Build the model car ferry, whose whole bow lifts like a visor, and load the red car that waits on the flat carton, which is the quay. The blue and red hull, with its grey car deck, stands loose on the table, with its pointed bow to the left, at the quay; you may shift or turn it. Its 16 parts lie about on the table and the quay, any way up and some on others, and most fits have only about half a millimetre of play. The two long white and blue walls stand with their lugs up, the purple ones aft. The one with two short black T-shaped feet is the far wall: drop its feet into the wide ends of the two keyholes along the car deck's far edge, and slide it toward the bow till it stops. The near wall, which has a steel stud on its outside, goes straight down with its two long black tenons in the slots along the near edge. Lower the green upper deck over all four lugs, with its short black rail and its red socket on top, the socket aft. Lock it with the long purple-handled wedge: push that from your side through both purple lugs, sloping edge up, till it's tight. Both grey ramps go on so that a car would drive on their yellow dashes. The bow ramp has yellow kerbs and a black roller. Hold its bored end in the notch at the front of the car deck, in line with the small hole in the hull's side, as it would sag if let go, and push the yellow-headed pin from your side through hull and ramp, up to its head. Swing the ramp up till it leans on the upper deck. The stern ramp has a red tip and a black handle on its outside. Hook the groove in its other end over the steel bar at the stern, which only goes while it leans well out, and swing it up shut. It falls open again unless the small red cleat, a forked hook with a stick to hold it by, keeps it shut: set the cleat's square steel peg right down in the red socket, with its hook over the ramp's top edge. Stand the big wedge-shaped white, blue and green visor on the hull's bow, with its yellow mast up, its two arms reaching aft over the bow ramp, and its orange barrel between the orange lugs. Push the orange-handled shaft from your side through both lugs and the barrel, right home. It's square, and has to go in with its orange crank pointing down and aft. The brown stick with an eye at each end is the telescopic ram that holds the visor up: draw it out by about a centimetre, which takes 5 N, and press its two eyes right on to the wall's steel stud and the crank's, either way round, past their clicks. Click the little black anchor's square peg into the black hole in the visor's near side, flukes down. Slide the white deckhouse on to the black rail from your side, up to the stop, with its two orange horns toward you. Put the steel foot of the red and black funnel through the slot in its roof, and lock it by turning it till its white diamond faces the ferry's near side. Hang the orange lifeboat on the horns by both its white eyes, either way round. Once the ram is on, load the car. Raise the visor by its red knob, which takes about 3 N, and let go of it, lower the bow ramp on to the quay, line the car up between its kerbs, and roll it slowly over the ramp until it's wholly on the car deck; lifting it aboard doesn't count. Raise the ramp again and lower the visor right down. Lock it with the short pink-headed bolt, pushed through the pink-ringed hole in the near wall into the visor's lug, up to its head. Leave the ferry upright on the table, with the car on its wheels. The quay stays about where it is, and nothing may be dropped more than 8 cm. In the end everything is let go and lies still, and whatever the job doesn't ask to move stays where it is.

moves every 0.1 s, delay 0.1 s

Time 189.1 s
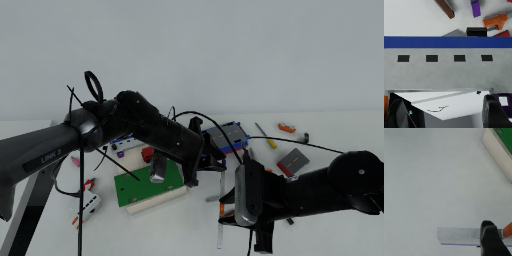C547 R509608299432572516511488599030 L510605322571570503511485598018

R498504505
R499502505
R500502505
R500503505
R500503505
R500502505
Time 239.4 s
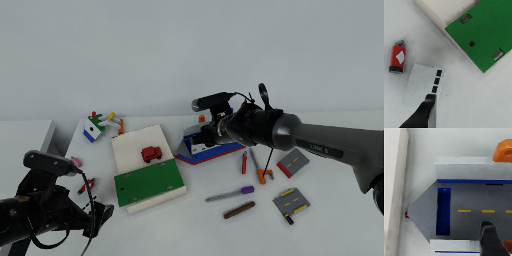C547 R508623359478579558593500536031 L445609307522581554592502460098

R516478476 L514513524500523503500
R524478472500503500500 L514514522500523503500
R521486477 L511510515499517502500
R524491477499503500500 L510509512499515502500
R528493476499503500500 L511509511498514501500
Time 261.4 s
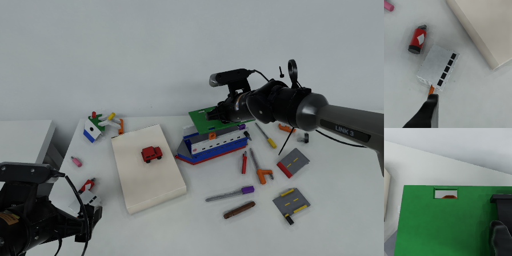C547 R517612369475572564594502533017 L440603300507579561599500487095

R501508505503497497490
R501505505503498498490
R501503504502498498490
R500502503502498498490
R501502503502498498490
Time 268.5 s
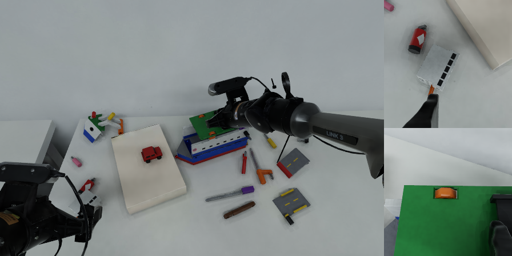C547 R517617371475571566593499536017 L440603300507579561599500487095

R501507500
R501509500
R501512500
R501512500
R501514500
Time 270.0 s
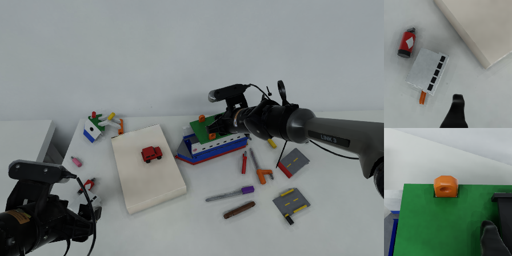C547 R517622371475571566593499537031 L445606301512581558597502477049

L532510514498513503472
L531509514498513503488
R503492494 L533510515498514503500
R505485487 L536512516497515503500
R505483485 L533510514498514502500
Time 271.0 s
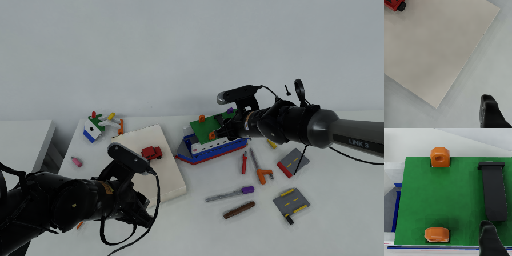C547 R522618362476573564594499535032 L469616310524587543581507442022

R523475473501501500500 L535511512497515502500
R525474473501501500500 L536512512497515502500
R526474471501501500500 L536512511497515502500
R526476471501502500500 L536513509496515503500
R526478470501502500500 L535514508495515503500
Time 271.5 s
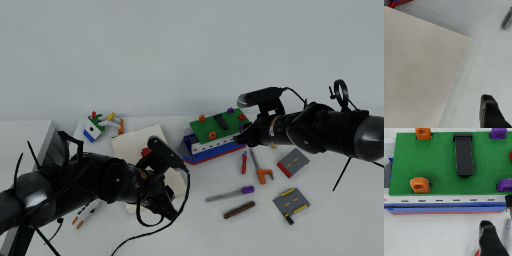C547 R534610348479575563595499532032 L484621316529589534566508425022

R526479469500502500500 L535514508495515503500
R527480469500502499500 L535514507495515503500
R527483469500503500500 L535514507495515503500
R528485469500503500500 L535514507495515503500
R528487469500504500500 L535514507494515503500
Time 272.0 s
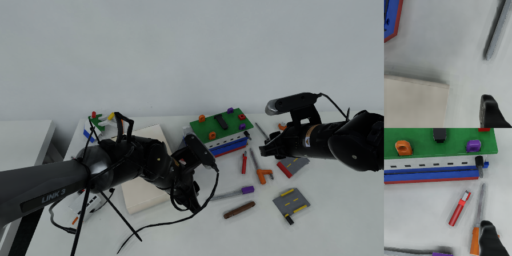C547 R545605335483577562596498528032 L497626320530592524548507413022

R528489468500504500500 L535514506494516504500
R528491468501505500500 L535514506494516504500
R528493468501505500500 L534514505495516504500
R528495468500505500500 L530513504495514503500
R529497468500506501500 L526512503496512503500
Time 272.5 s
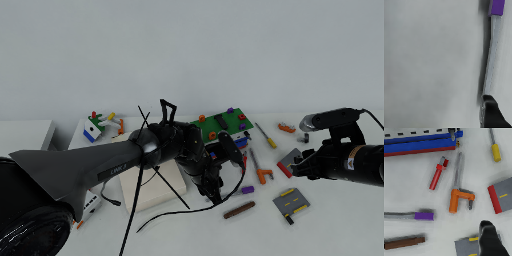C547 R556604323487578561597498522032 L509631324530594513531504405022

R528499468500506501500 L523510502496511503500
R526499470500506501500 L515507500497508502500
R524499473501505500500 L508505498497505502500
R520498478501504500500 L503503496498502501500
R516498482501503500500 L502502496
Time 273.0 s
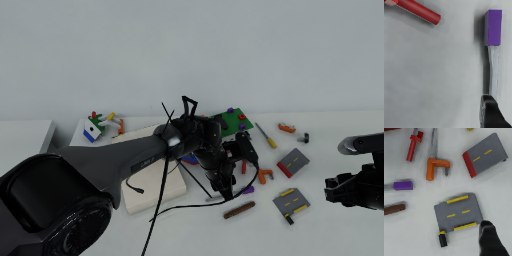C547 R568605310493579560599499513032 L516633327529595508521502402022

R512497487 L501502497
R509497489502502500500 L501502496
R507496491 L501502497
R507496493 L501502498
R507496494501501500500 L501501499
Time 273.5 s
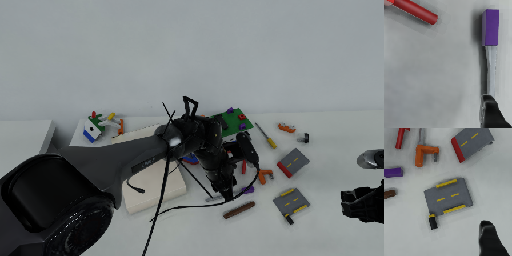C547 R573605303495580560600499509032 L516634326529595507520501402022

R506497494
R505497494501501500500
R505496495
R503496497
R502496499
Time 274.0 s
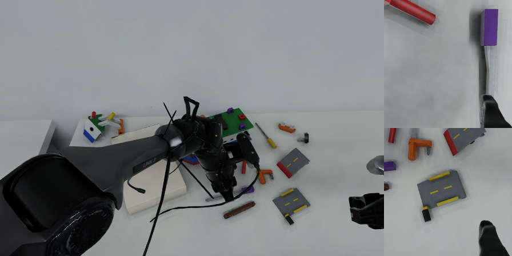C547 R575606301496581559600499508032 L516634326529596507520501402022

R500495501
R500495501
R500495501
R500495501
R500496501
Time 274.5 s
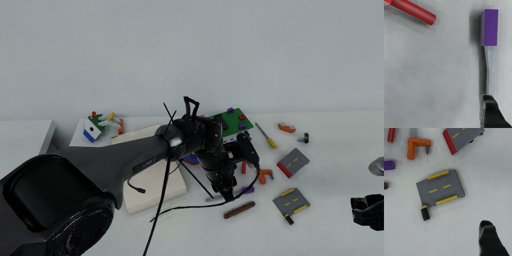C547 R575605301496580560600499508032 L517634326529596507520501402022

R500497501
R499498501
R500498501
R500498501
R499499501
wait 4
L502508499
L504515499501500501500
L504517499
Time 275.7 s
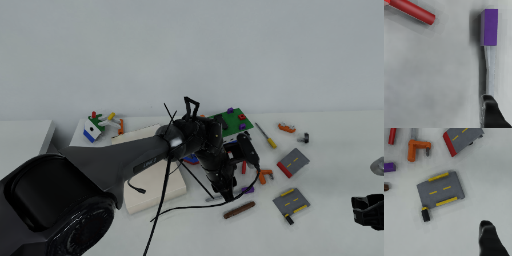C547 R575605301496580560600500508032 L517635325528596506520500402022

L504516500
L502514501
L502513502
L501510501
L501509501
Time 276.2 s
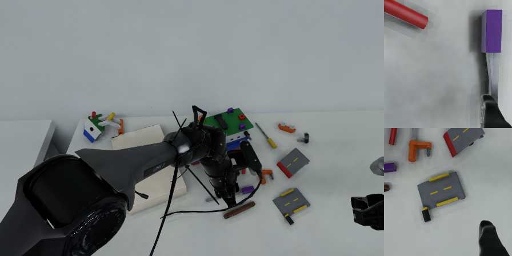C547 R575605301496580560600500508032 L518640325528596506519501402022

L501509502
L502510502
L502510502
L502506502
L502503502
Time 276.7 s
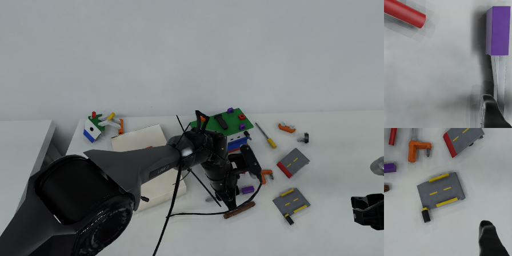C547 R575605301496580560600500508032 L519644325527596506519501402022

L502501502
L502500502
L501500502
L501500502
hold
hold
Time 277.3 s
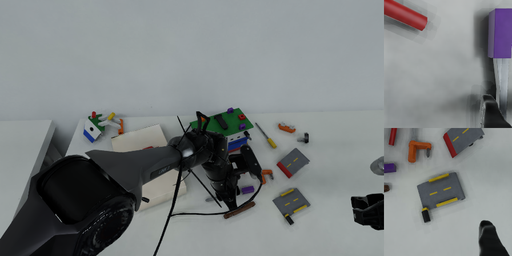C547 R575605301496580560600500508032 L519644326527596507520502402022

hold
hold
hold
L499501499500500500478
L500500500500500500478
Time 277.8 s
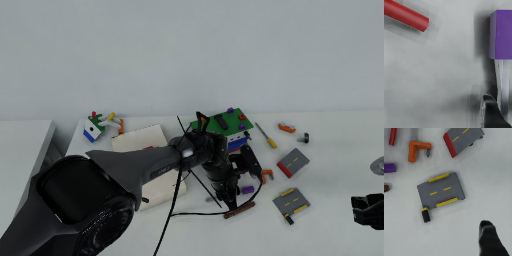C547 R575605301496580560600500508032 L519644326528596507520502402015

L500500500500500500492
hold
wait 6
R500500500500500500493 L499488501
R500500500500500500493 L497477501
L493464497
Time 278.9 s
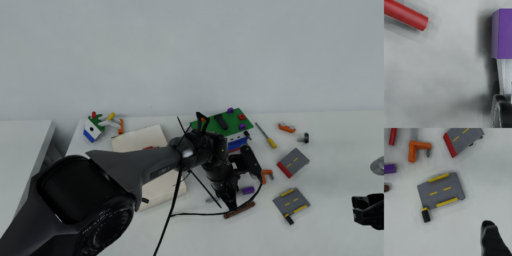C547 R575605301496580561600500508027 L519643325528596507520501402005

L490454495
L491464497
L488466494
L484467490
L481461487501500501496
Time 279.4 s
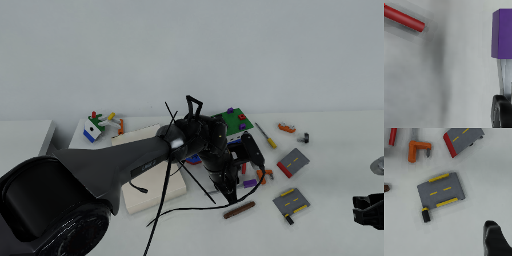C547 R575605301496580561600500508025 L518630323529595507519502402005

L481458485504504501496
L482458484507508501496
L484463484508509502496
L485466484511513502496
L486467482514516502496
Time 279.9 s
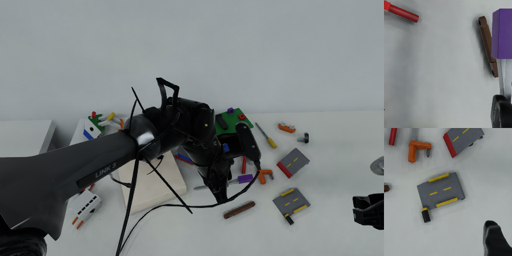C547 R575605301496579561600500508025 L511613316530595512511509401005

L488469482516518502496
L490471484517518502496
L492472487518518501496
L493473488518518501496
L493473488518518501496
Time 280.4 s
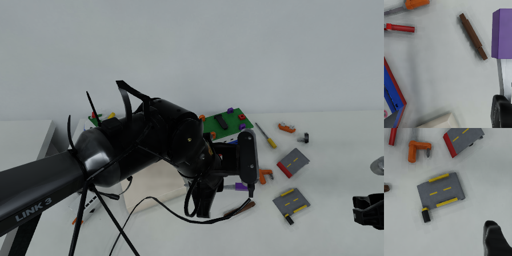C547 R575605301496579561600500508025 L507602308532592524486529405005

L494473487518518501496
R490498499499496504500 L493473487518518501496
R481497497498491508500 L493473487518518500496
R471496494496486512500 L493473488518518500496
R466497491495484515500 L494472488518518500496
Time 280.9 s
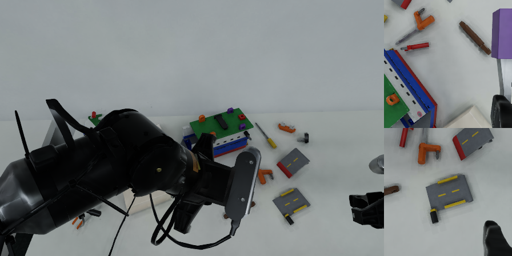C547 R571603301487579560599505515025 L505592301539585534463548421005

R462496490494483516500 L494472487518518501496
R461496490495482516500 L494473487518518501496
R461496490494482516500 L495476488518518501496
R461496490494481516500 L496479489518518500496
R460495489494481517500 L501491493518518500496
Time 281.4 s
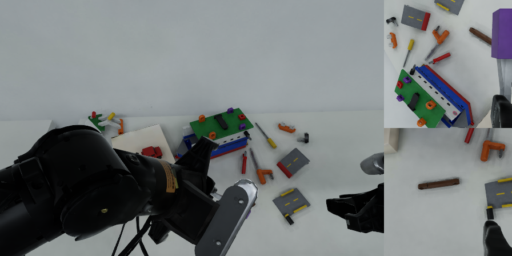C547 R558601298461577551591524534025 L503583296547578540447562442005

R460494489494481517500 L505501496517517500496
R463494490495483516500 L510517504512512500496
R467494491496484514500 L513526511508506499496
R471495491496486513500 L514529514504502499496
R468494490496485514500 L514531514
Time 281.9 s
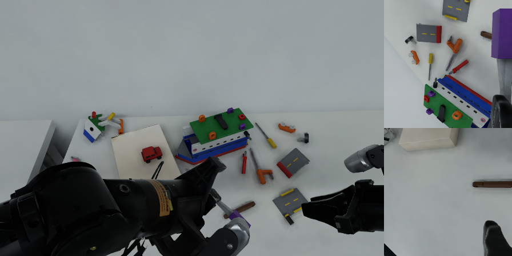C547 R544600296436569534574543551025 L506590295555572543437569464005

R465493489495483515500 L513529513
R473493491497487512500 L509520510
R475493491497488512500 L505510507
R477493491497489511500 L502502505
R476493491497488511500 L501500504
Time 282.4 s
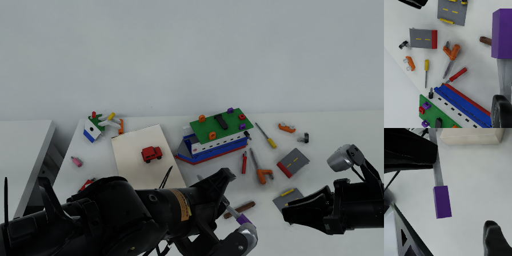C547 R534599294423561519559555559025 L509597298555571543437570465005

R480493493497490510500 L500500504
R483493493498492509500 L500500504
R485494493498493508500 L500500503
R486494493498493508500 L500499502
R487494494498493507500
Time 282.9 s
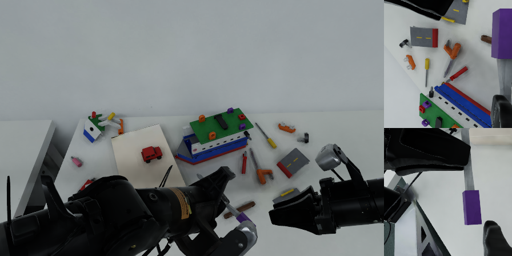C547 R529598292417555511549561562025 L509597298555571544438570465005

R487493494498493507500
R487493494498493507500
R490494494498495506500
R493495495499496505500
R495495495499497504500
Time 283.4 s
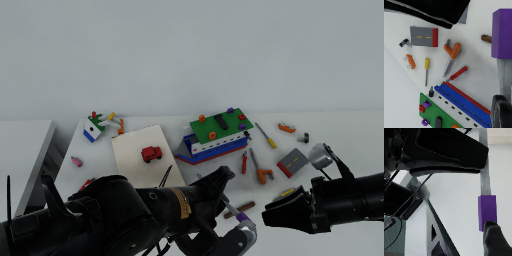C547 R526598292415552506543564564025 L509597298555571544438570465005

R496496496499498504500
R496496496499498504500
R496496496499498504500
R497497496499498503500
R498498497
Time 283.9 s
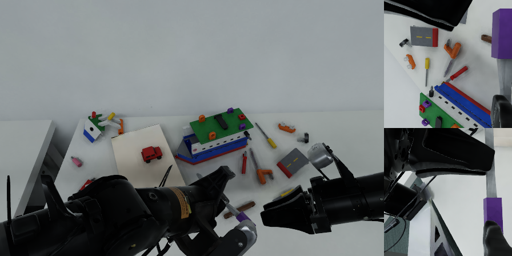C547 R525597291413549504540565564025 L509597298555571544438570465005

R499500498
hold
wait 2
R493504500
R488506500499501499500
R488507501
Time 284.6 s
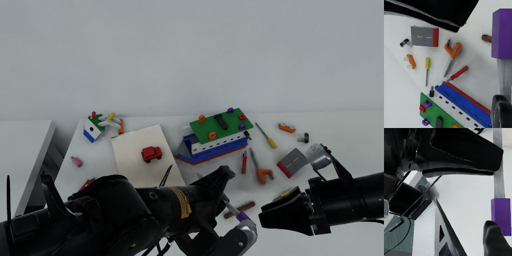C547 R523597291413548503538566565025 L509597298555571544438570465005

R489507503
R491507504
R492507504
R495505503
R496505503
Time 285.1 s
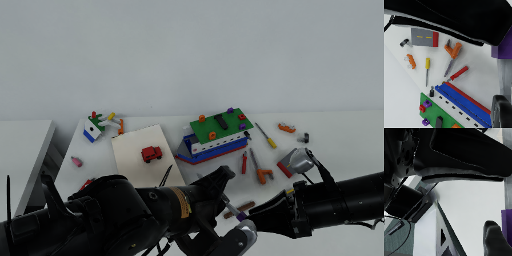C547 R518599290413549503539566564025 L509597298555571544438570465005

R495505503
R494506503
R494506503
R497505503
R499503503
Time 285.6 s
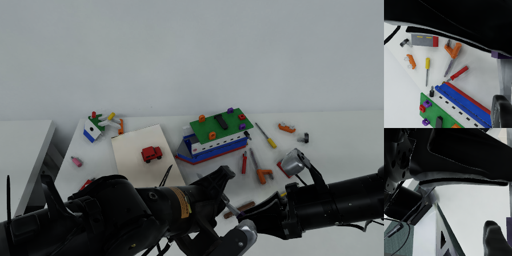C547 R516600290413549503539567564025 L509597298555571544438570465005

R501502503
R501502502
R501502502
R501502503
R501502502
hold
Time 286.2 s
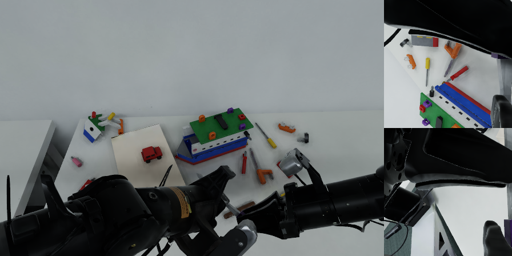C547 R516601291413549504540566564025 L509597298555571544438570465005

hold
hold
hold
R500500500500500500475
R500500500500500500475
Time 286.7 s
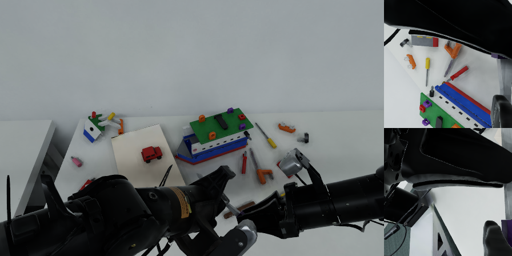C547 R516601291413550504541566564013 L509597298555571544438570465005

R500500500500500500488
R500500500500500500488
R500500500500500500488
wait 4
L500501500500500500514
L500501500500500500511
L500500500500500500507
hold
